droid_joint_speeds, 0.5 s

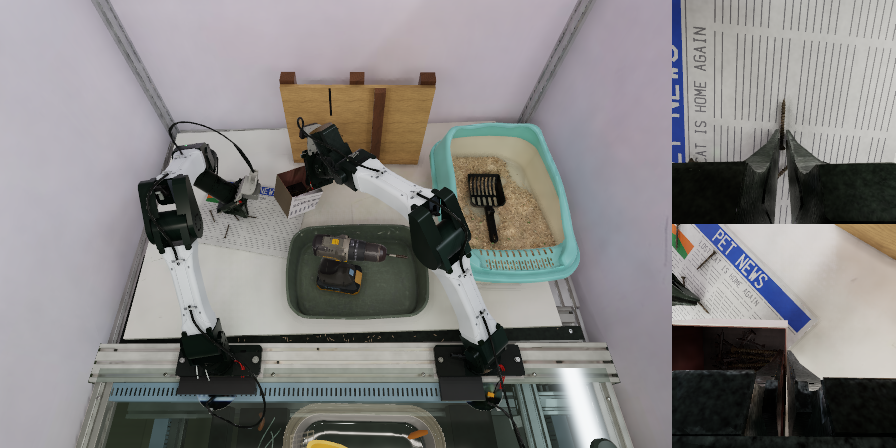R joints 39 133 115 -23 -6 14, 459 102 122, 52 56 -64, 55 -80 -25, 3. L joints 8 135 105 -73 36 108, 415 295 21, -8 -61 -79, -99 11 1, 5. Camera -177 -3 949, 51 3 -86, 0 -100 -3

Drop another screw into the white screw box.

[0.00, 0.00, 0.00, 0.00, 0.00, 0.00, 1.00, -0.03, -0.25, 0.29, -0.29, 0.10, -0.39, 1.00]
